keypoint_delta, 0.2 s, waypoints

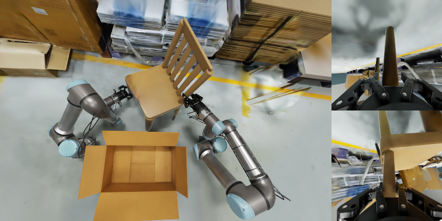R 232 811 336, -48 35 80, -87 -16 -46, 42. L -182 1165 505, 68 34 65, -67 -8 74, 77. Camera 1330, 11 96 26, 99 -11 0

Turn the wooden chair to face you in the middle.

R500500500465494482535506518 L493498506516502495509502477
